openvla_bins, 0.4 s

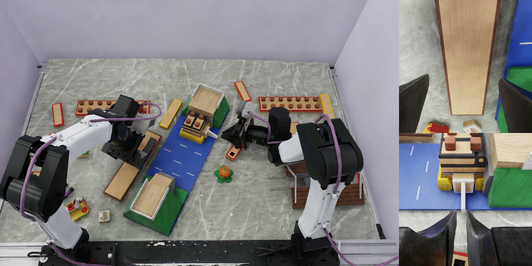R 81 4 1075, -89 -22 39, 41 -77 49, 12. L -218 86 1030, 10 33 94, 89 39 -23, 86. Camera 974, 3 -52 -85

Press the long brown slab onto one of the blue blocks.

128 128 128 128 128 128 32 128 128 128 129 128 128 255
